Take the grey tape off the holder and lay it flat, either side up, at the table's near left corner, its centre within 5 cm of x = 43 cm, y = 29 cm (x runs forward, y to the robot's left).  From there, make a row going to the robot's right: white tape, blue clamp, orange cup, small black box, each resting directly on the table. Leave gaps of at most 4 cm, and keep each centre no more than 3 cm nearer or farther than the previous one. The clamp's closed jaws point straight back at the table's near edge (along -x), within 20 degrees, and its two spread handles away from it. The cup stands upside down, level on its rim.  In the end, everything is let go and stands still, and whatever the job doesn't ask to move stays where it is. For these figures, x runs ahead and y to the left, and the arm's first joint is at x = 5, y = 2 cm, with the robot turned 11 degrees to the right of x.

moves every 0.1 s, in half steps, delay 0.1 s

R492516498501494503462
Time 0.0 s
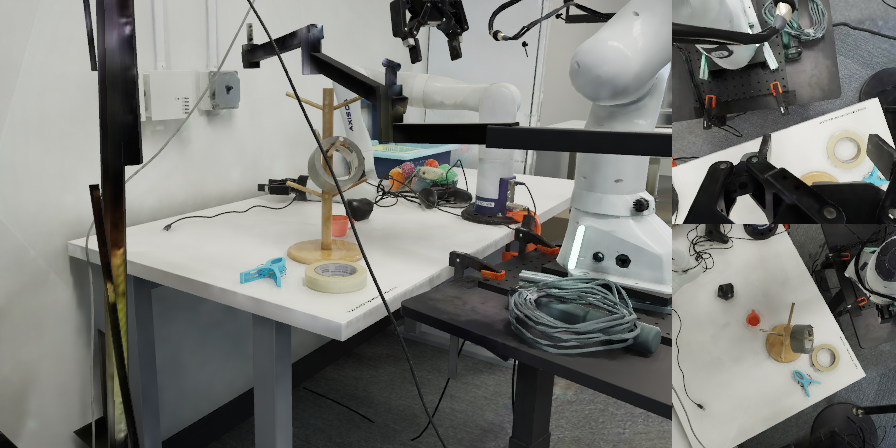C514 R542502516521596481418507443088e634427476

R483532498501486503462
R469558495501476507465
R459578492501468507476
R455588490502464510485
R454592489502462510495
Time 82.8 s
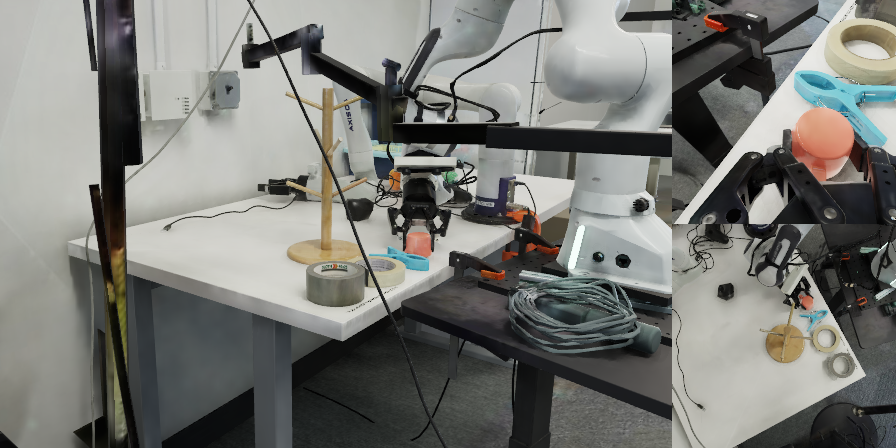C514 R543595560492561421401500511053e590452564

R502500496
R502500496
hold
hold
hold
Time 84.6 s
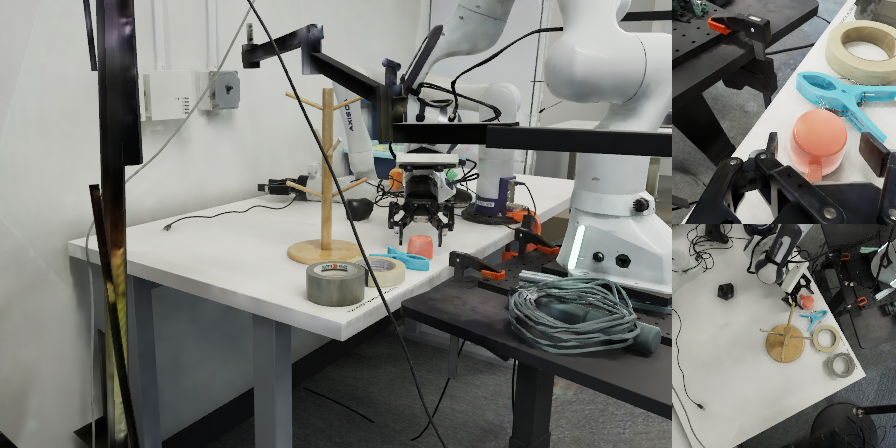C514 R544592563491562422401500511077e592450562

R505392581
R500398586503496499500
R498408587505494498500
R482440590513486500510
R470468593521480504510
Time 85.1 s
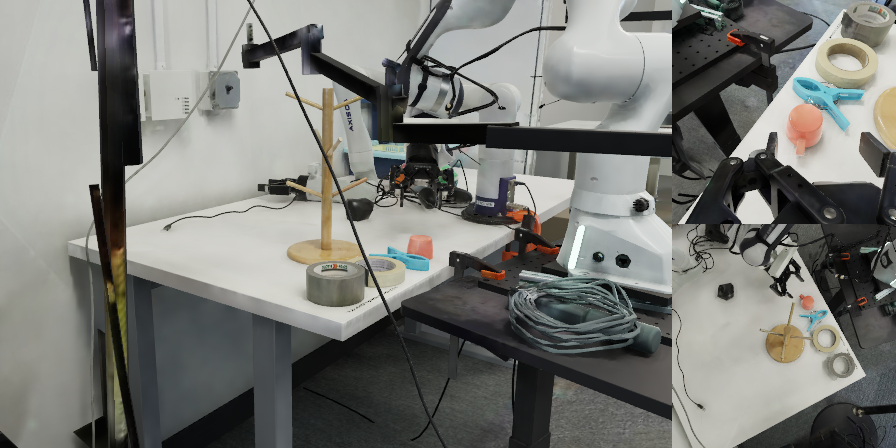C514 R545573580493566425400497507084e595444558

R468488574519482503508
R460500572521476507500
R455506578525472508500
R456512572522474509500
R451514581524474510500
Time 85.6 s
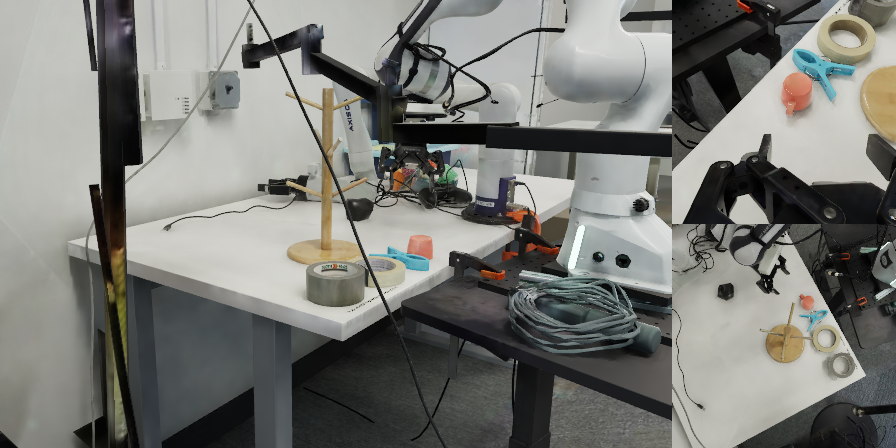C514 R541571591499576435400495495087e593444557

R449518589526472511500
R454520580523474512500
R451520585523474512500
R448522588526472511500
R452522579524474510500
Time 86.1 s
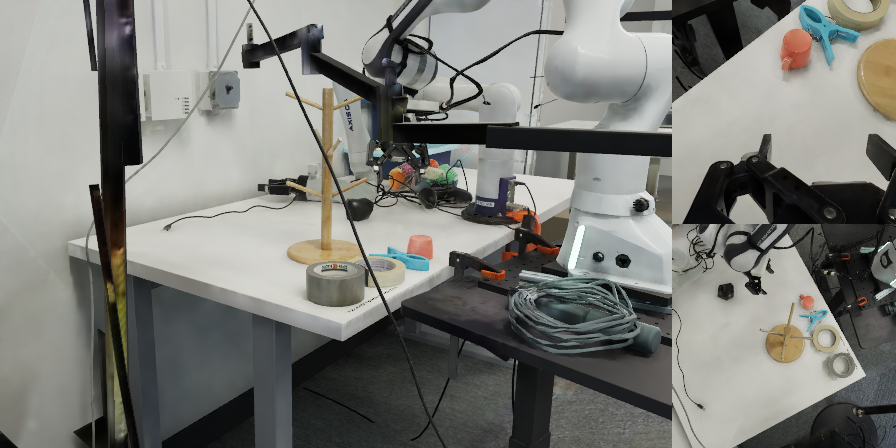C514 R535571604504586449402492479087e590445558

R450520582526472511500
R448520588526470511500
R452520579522474509500
R449520584524472510500
R448522590526470511500
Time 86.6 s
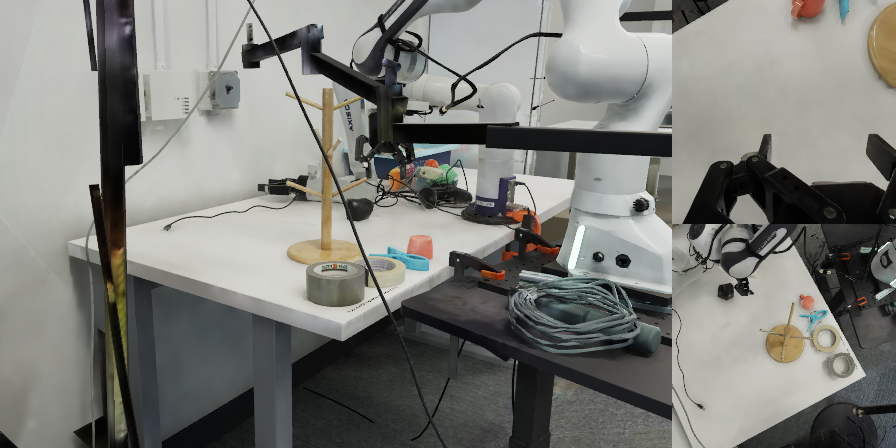C514 R528571619505594467408492462087e588448559

R454522580524474510500
R452522583524472510500
R451522585527472509500
R456522581523474508500
R457522574521476507500
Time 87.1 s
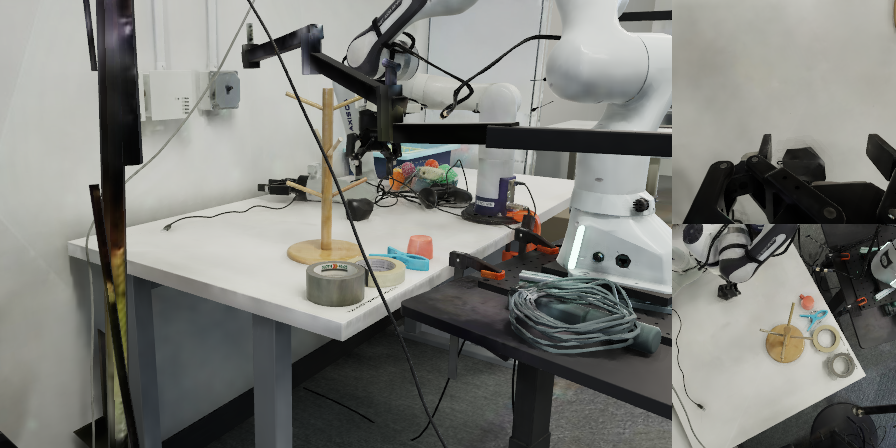C514 R521571632503599483415494448087e586450560

R462522568520478506500
R465522563518478505500
R469522556516482504500
R472522549512484504500
R477522540510486503500
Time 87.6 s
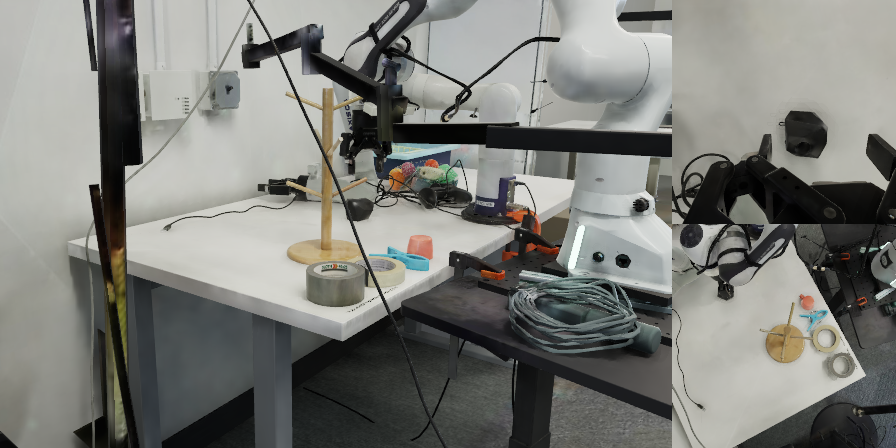C514 R518571640501600493419497441087e584452561

R479522536508488502500
R480522535508488502500
R478520534508488502500
R478520534508488502500
R480520530506490501500
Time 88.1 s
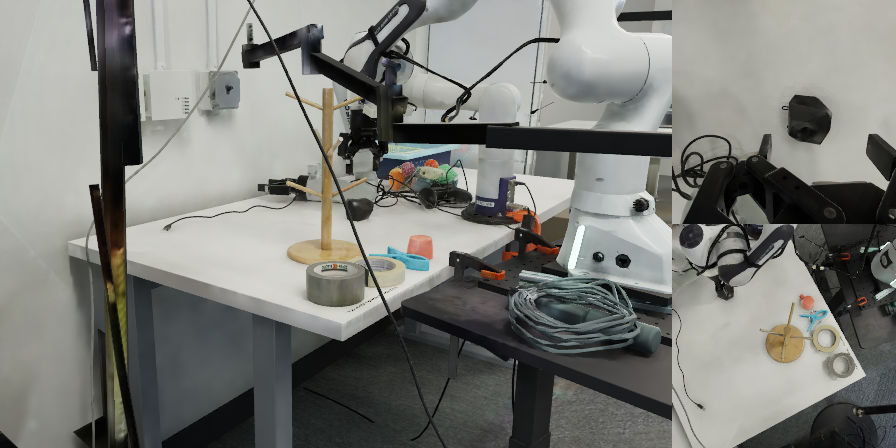C514 R516571643500600497422498437087e584453562

R483520525504492500500
R486522522504494500500
R488522519503494499500
R489522517503494499500
R487520516503494499500
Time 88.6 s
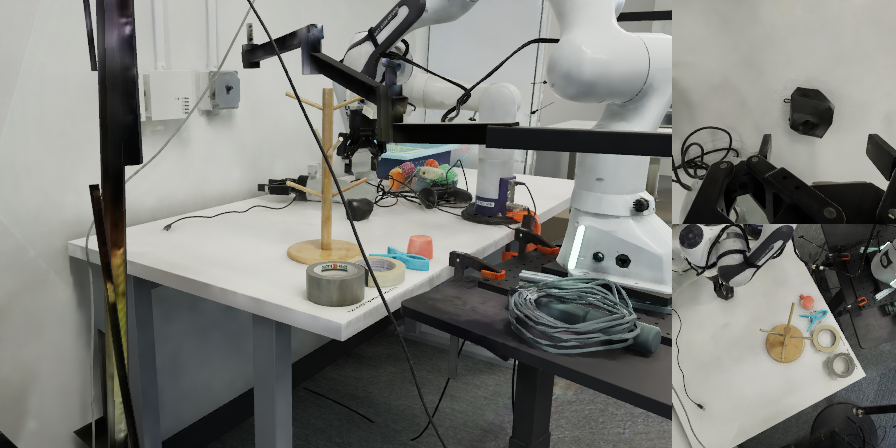C514 R516571645499600499423499436087e583454562

R487520516503494499500
R489518512
R491514509
R495508506
R500500504
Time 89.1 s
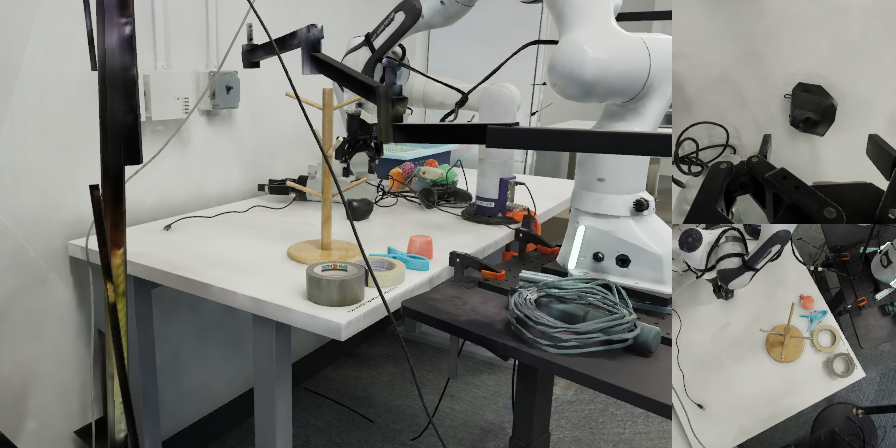C514 R514574646500600500425500434087e582456563

R501496503
R503496499
R502496496
R503498495
R503498495
R503498495
R503498495
R503498495
R503498495
R503498495
R503498495
R503498495
R503498495
R503498495
R503498495
R503516490
R503536486
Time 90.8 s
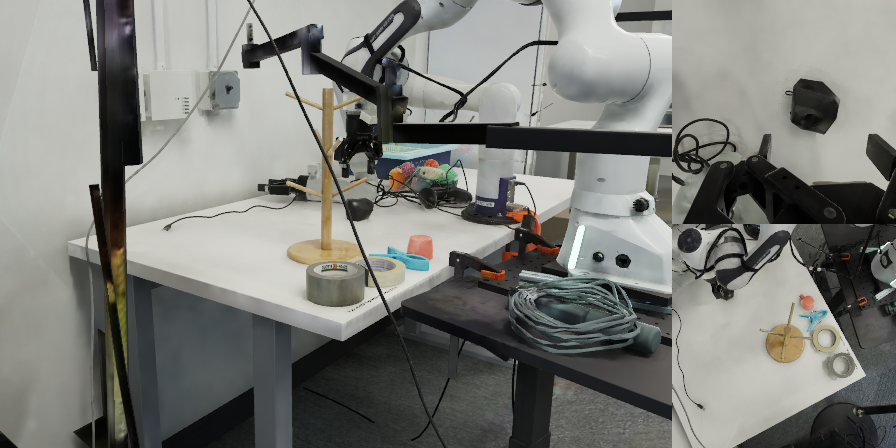C514 R514575647500600500425500434087e581457563

R502562483500498500500
R498584483502496501500
R495592488
R490596497
R490594506
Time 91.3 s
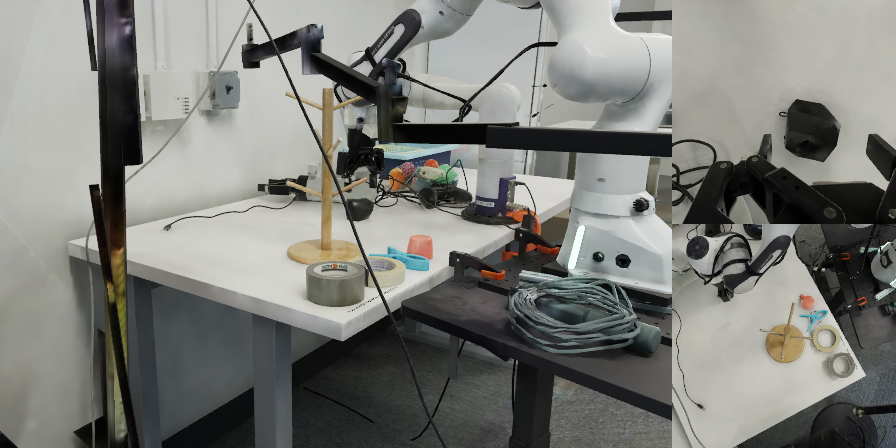C514 R515588641501600498426499432087e581460565

R489568512
R489550517
R488536519
R487526520
R486522522
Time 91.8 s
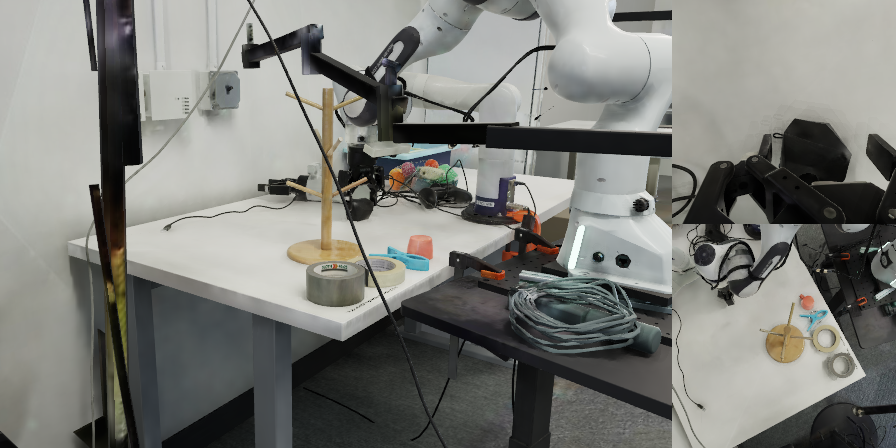C514 R516595640500600497427498432087e580463567

R486520522
R486518522
R488516523
R488514523
R488514519504502500460
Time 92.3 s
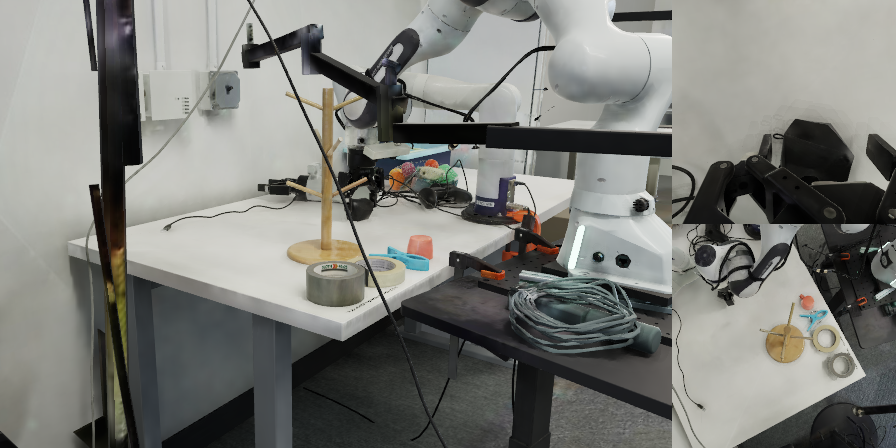C514 R515596642500600499427499432086e579465567

R491514513502502501460
R494510508500502500460
R497504505500502500460
R501500503500502500460
R502498501500500500460
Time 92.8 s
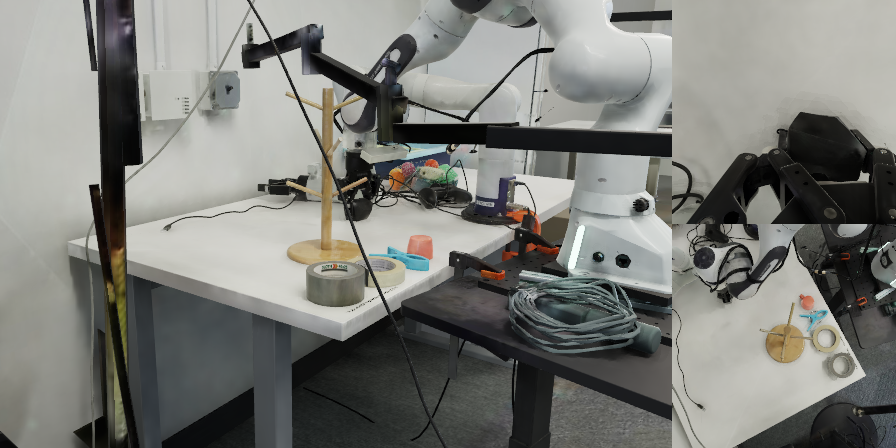C514 R514598643500600500426500432060e578467568

R503498499500500500460
R503498499500500500460
R503480499
R503464499
R503446499
R505432496
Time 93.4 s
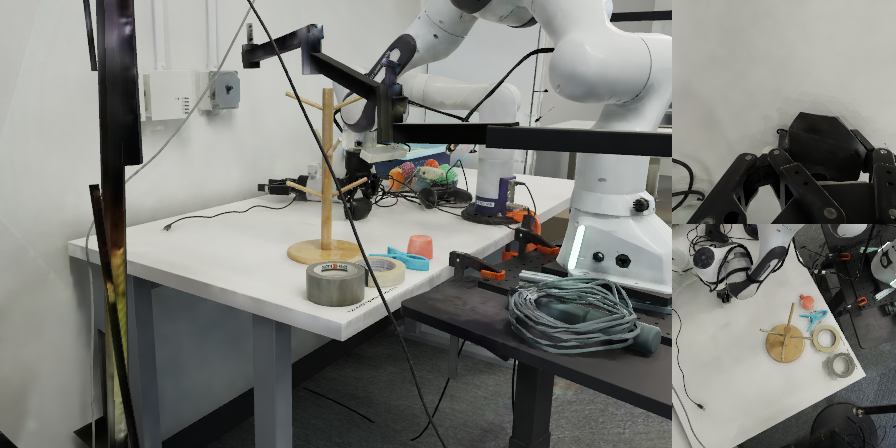C514 R513596644499600501426500432060e578466567

R507440490
R508454484
R510470480
R510482476494500499490
R510486476494500499490
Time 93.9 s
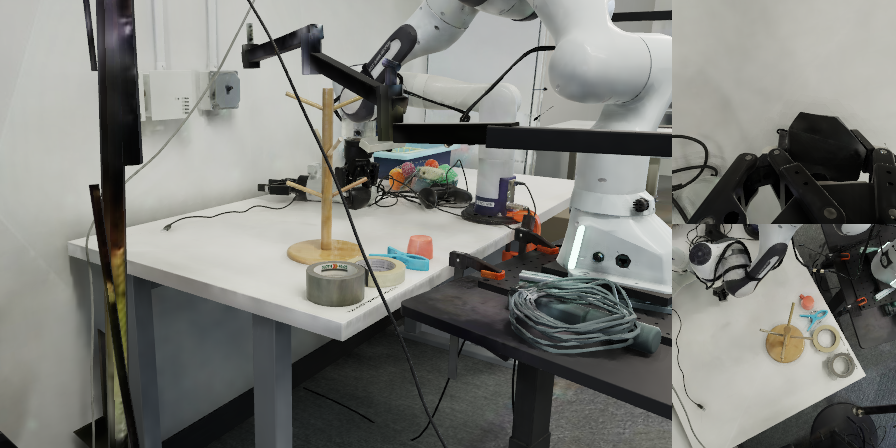C514 R513591646500600502426501432060e579463566

R510486476494500499490
R507484479
R505486482
R504488488
R504494493
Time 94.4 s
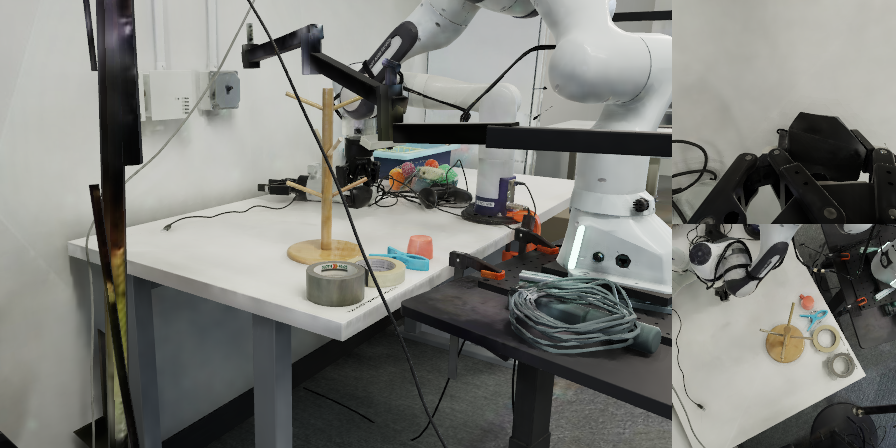C514 R514588643500600500427500432060e579462566

hold
hold
R497504501
R496504503
R495502504
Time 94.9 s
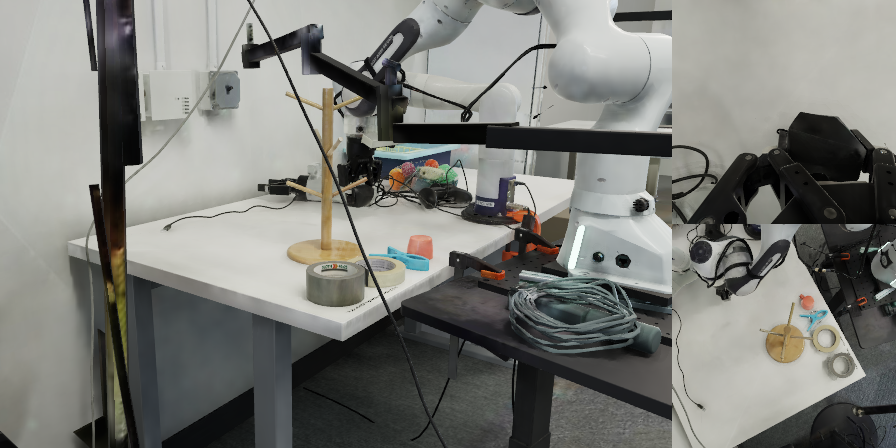C514 R515588642500600499426500433060e580460565

R495502504
R506502492502492501490
R516502479502486501490
R534502457502476501490
R552498439502468501490
R559494434502466501490
R566488429504462500490
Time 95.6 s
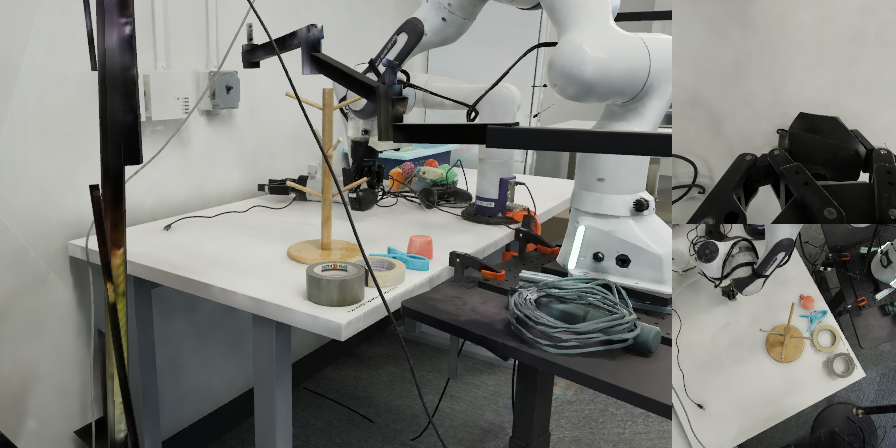C514 R519590635499600497435498424060e583456564

R570486426505460498490
R570486426505460498490
R569488423505460498490
R569488423506458501490
R567488427506460501490
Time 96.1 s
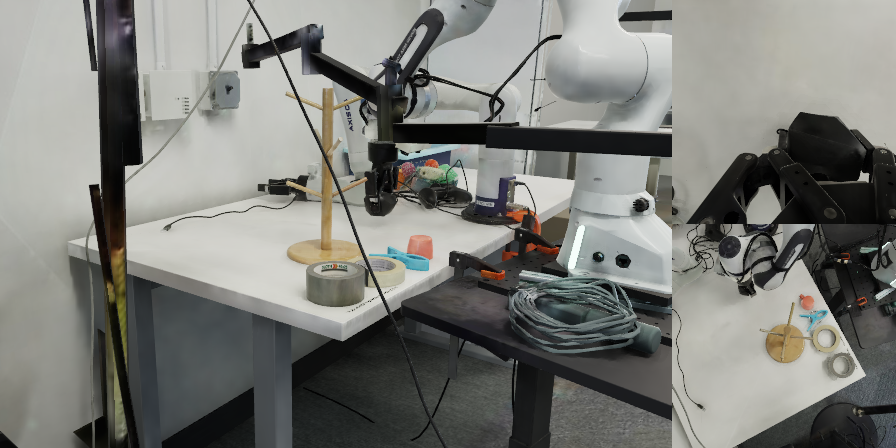C514 R531590620500600496455497411060e590446558

R568486425506458501490
R567486427507458499490
R564484429507458499490
R564484429508458502490
R564484429508458502490
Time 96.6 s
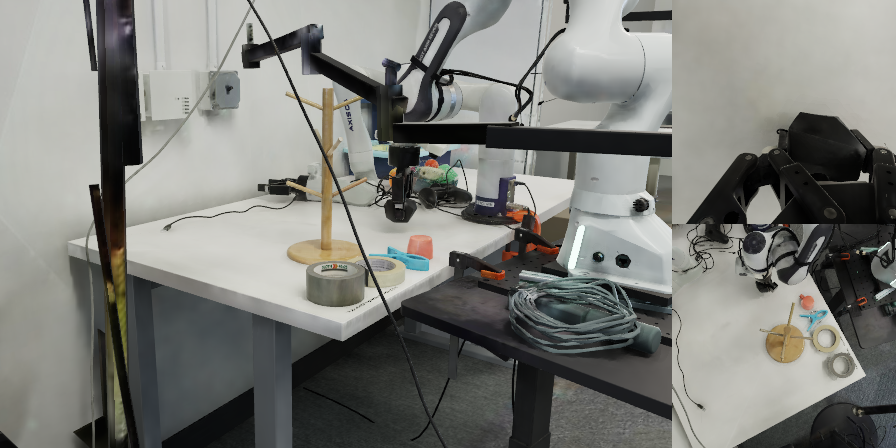C514 R542590606500600496477497403060e595439552

R562484433508460502490
R564482434506458501490
R562482433506458501490
R558482436508458502490
R556484439508460502490
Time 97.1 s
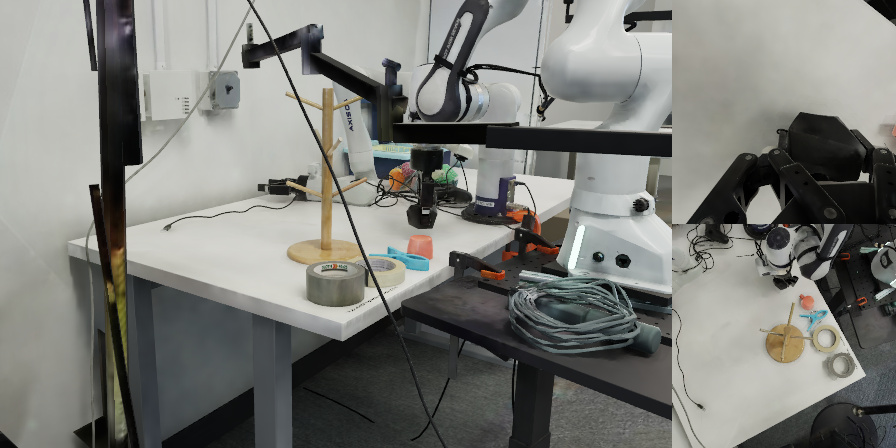C514 R554590592501600496500496400060e600433545

R551486445508462502490
R545486453508466502490
R535486468508472502490
R522496484508480502490
R510504498510484503490
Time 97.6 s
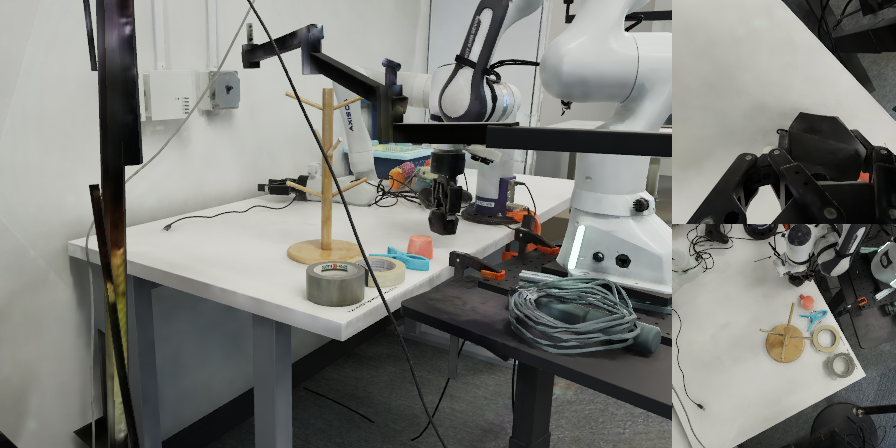C514 R562590582501600496514496401060e602430540

R502512505508488502490
R497514510507492504490
R490514511505496503490
R483516511504498505490
R483518511504500505490
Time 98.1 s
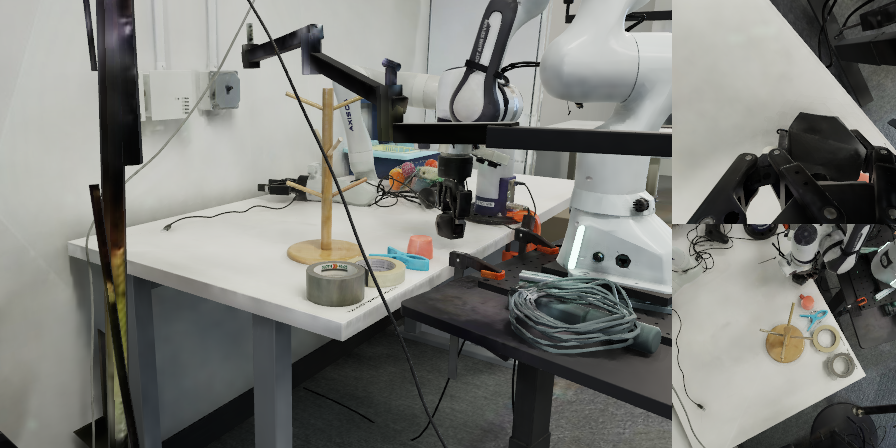C514 R564592581502600497520497402060e602430541

R482518513504500505490
R481518515505500503490
R481516515
R480512517
R479508518
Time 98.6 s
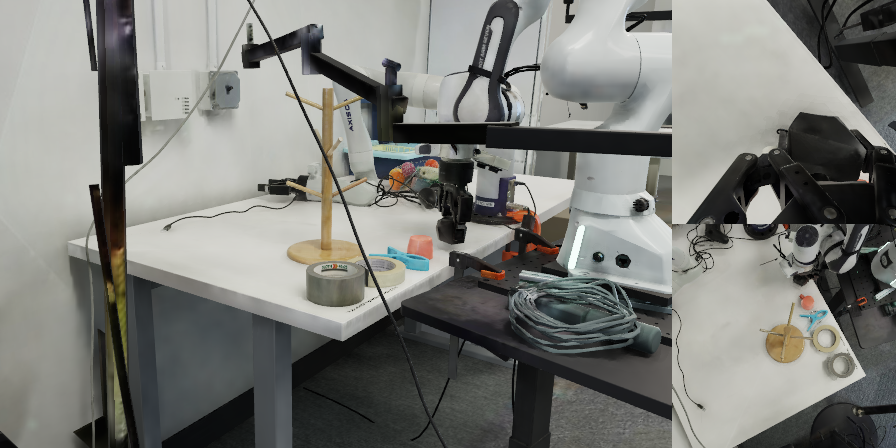C514 R565594580502600498520497402060e601431542

R480504521504500505490
R479504523504500505490
R479504523504500505490
R484504519
R487504511
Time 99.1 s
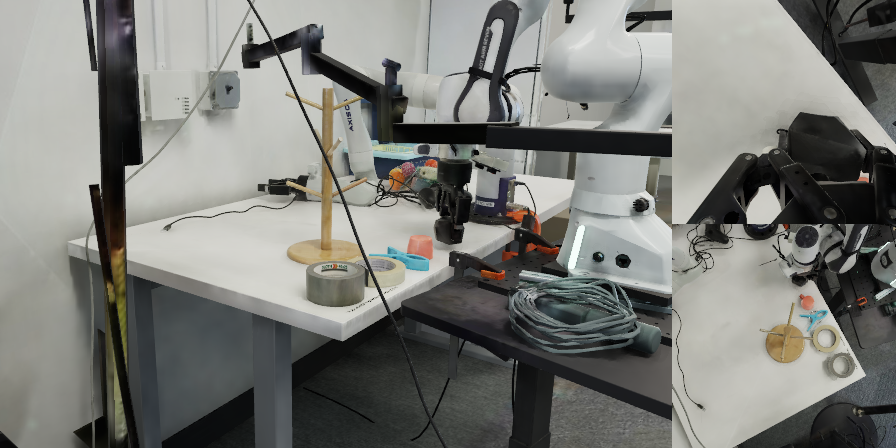C514 R563595582500600499520499402060e601432544

R493504505
R496502503
hold
hold
hold
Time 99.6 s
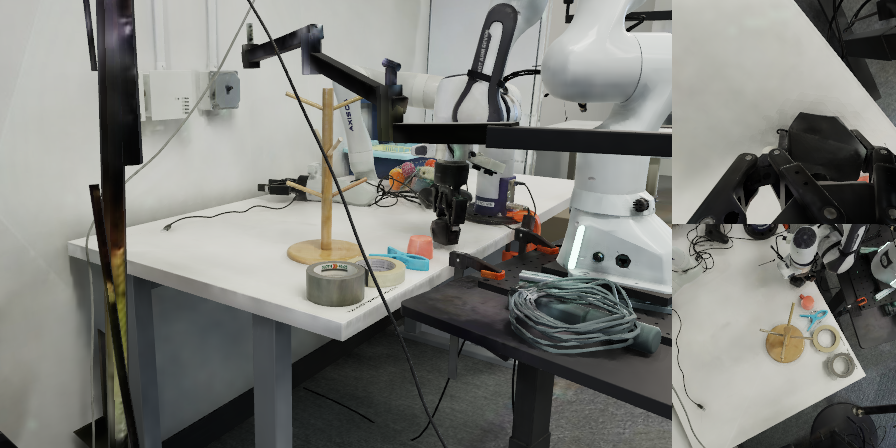C514 R562595583500600499520500402060e600433545

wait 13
R501502498
R501506498
R502506496501500498525
R499504497500500500525
R497502496500500500525
R497502496500502500518
R499486497500502500509
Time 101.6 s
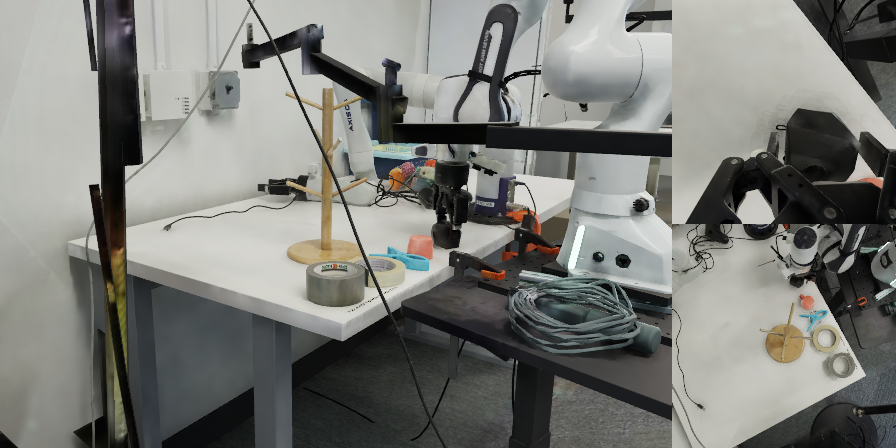C514 R562596583500600500520500402085e601432543

R499470497
R499432497
R505398496
R516372495
R526358493501494494500
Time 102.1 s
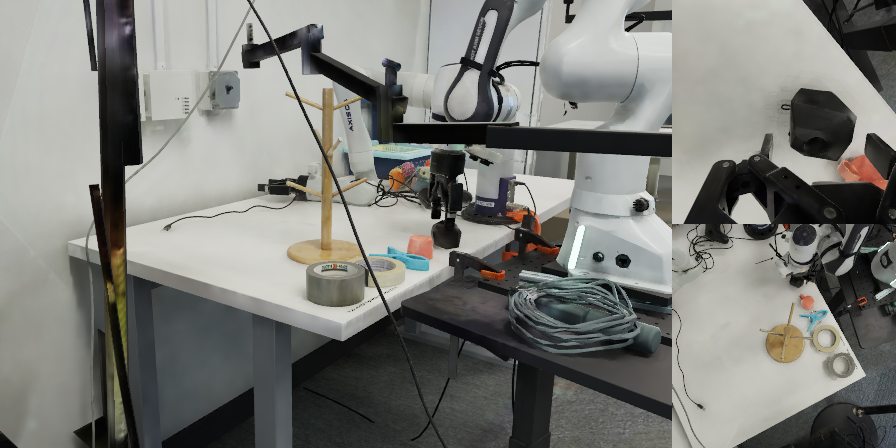C514 R558583584497600499517500401085e601427530

R531362489502494492500
R530366486502492492500
R525406486501492494500
R516444486500494496500
R509478482
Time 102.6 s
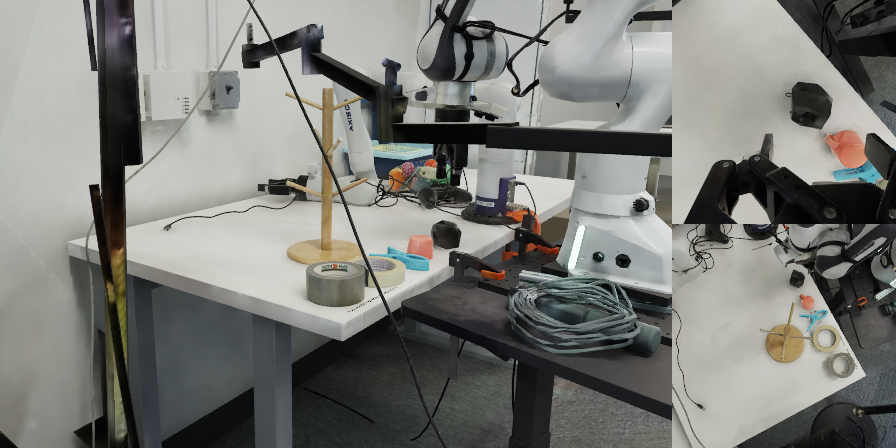C514 R562564585501600502518502402085e598421506

R505498482495496502500
R499504484494496503500
R497504485494496503500
R494502490494496503500
R497500494
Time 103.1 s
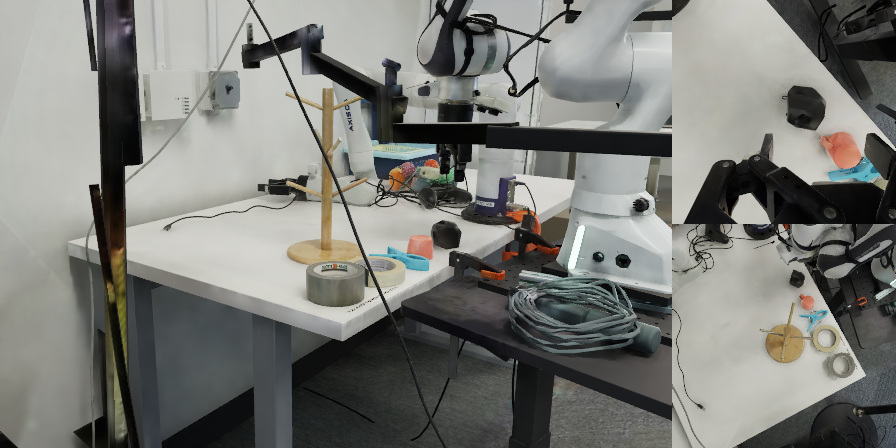C514 R563564583500600500519500402085e597421501

R496498498
R497498501
R496498503
R498496504
R498496504
